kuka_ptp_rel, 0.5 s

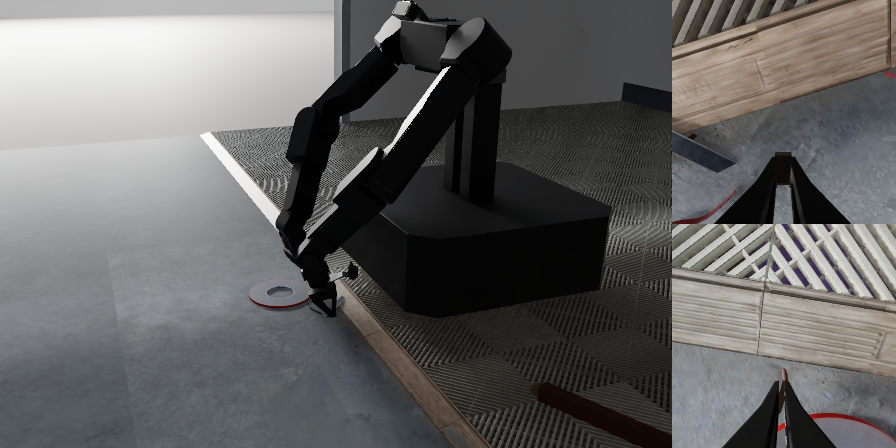R joints -43 12 108 -46 78 27 -55, 315 -150 30, -38 -7 -92, -16 99 -1, 4. L joints 43 -7 -105 39 -88 -22 58, 341 116 28, -32 11 -94, 30 95 1, 10. Camera 900 1687 883, -32 -88 -34, -94 34 0

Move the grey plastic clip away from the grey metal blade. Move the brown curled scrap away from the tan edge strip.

R: PTP_REL {A1 4.81, A2 -0.84, A3 -24.55, A4 2.80, A5 -20.04, A6 23.46, A7 15.84}
R: GRIP(0.0)
L: PTP_REL {A1 -2.41, A2 3.19, A3 21.90, A4 -7.91, A5 17.39, A6 -22.74, A7 -11.52}
L: GRIP(5.7)
